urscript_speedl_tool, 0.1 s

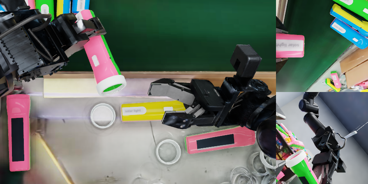R 166 675 139, -97 -21 -8, -19 59 78, 73. L 39 703 275, 56 72 41, 63 -69 36, 41. Camera 868, 18 96 22, 98 -19 0

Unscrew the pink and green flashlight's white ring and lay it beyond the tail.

speedl(in_tool([0.000, 0.000, 0.000, 0.00, 0.00, 0.00]), a=5) # right
rq_move(80) # right
speedl(in_tool([-0.062, 0.058, -0.012, -0.45, -0.24, 0.53]), a=5) # left
rq_move(255) # left
